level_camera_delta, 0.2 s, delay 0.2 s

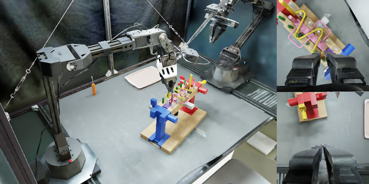R 335 452 988, -34 90 -28, -62 1 79, 0. L 118 519 712, 27 96 2, 8 0 -100, 6. Camera 755, 0 60 80, 100 0 0

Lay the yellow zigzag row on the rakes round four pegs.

R500500500500500500500 L500508500500500499494
